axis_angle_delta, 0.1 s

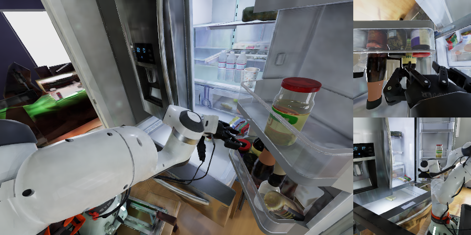R 343 -535 423, 33 -82 -47, 93 37 1, 73. Camera -153 -471 863, 75 34 -57, 35 -93 -9

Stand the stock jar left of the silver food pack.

position: 0.2 -0.7 -0.5; rotation: -0.35 0.86 -0.37 0.3; gripper: 7.3
